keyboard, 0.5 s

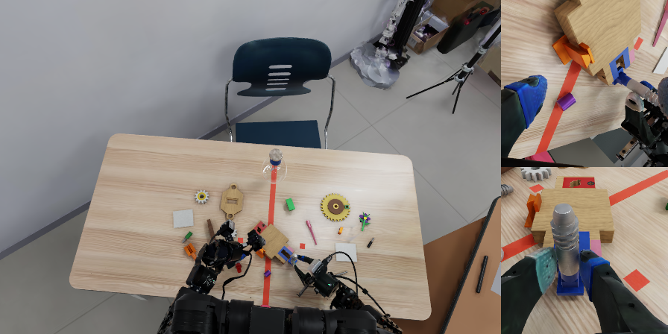R 159 1195 247, -70 27 66, 69 1 73, 16. L 24 1167 277, 59 77 25, 70 -64 32, 81. Camera 1249, 1 90 44, 100 -1 0

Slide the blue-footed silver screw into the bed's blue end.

R> a5 r1 w6 x16 L> x1
